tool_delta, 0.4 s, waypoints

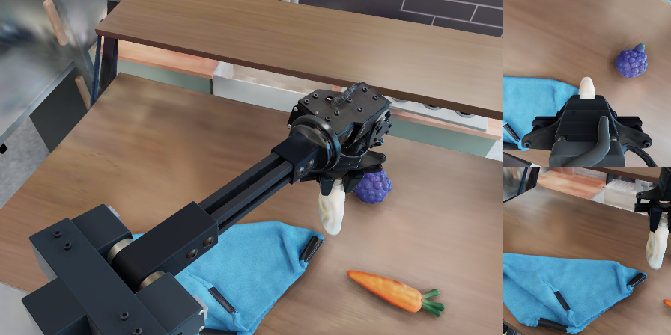R 106 434 315, 0 99 15, 99 -2 13, 21. Camera 556, 0 79 62, 100 0 0

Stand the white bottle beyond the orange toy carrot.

R478567506499500514488
